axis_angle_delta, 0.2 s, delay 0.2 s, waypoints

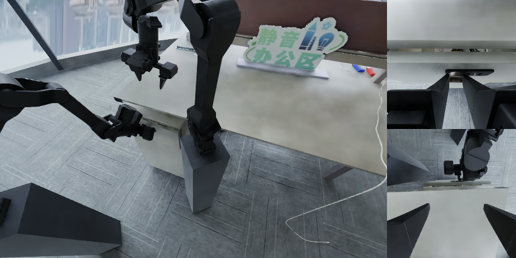R 251 -195 137, 2 17 -98, 68 72 14, 85. L 280 -108 -133, 50 -46 -73, -67 -74 1, 15. Camera -266 -167 471, 58 -23 -78, -36 -93 0

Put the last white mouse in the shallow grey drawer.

right position: 0.0 0.0 0.0; gripper: 8.6
left position: 0.5 -0.6 0.0; rotation: -0.73 0.29 -0.62 1.1; gripper: 0.0
